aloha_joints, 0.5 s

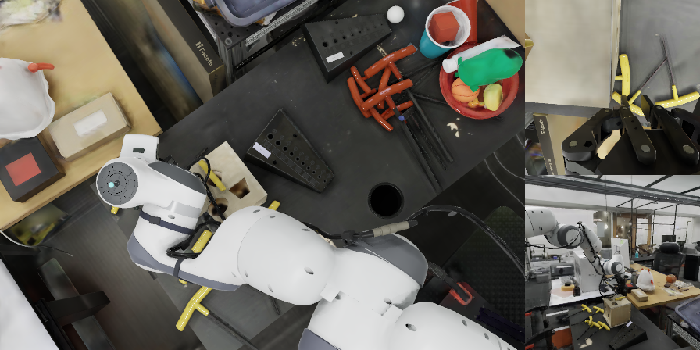R joints 10 77 2 -59 -16 139 29, 747 129 78, 8 -12 -99, 15 98 -11, 25. Camera 474 108 1387, 8 -11 -99, -74 -67 1
[0.172, 1.340, 0.037, -1.027, -0.274, 2.418, 0.503, 0.28]

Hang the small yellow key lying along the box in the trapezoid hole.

[0.171, 1.414, 0.029, -0.963, -0.290, 2.449, 0.507, 0.28]
